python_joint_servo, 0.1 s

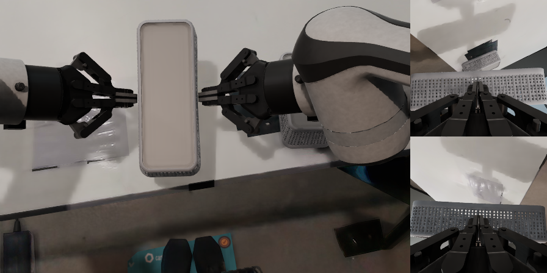R joints -59 35 74 -126 49 155 -5, 601 -30 180, 26 80 -54, -91 2 -42, 1. L joints 12 15 -11 -120 -72 122 -70, 607 103 178, 21 -83 -52, 91 -3 42, 1. Camera 170 6 863, 47 -3 -88, -6 -100 0
right.servo_j([-1.028, 0.605, 1.292, -2.199, 0.859, 2.713, -0.081])
right.gripper.move(0.001)
left.servo_j([0.213, 0.260, -0.184, -2.093, -1.248, 2.123, -1.215])
left.gripper.move(0.001)

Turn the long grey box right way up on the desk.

right.servo_j([-1.106, 0.854, 1.386, -2.214, 0.886, 2.741, -0.419])
right.gripper.move(0.000)
left.servo_j([0.250, 0.263, -0.215, -2.142, -1.422, 2.037, -0.910])
left.gripper.move(0.000)
